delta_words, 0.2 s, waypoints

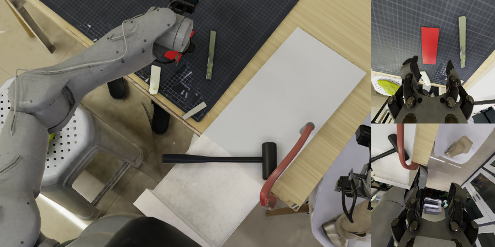R 363 969 59, 0 100 -1, 96 -1 -29, 69. L -17 1159 472, 9 97 24, 93 0 -37, 64. Camera 1218, 0 98 21, 100 0 0

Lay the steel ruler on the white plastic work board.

R right 0 tipaway 0 open 1 L right 39 up 29 near 9 tipaway 1 ccw 7 tipright 1 open 1
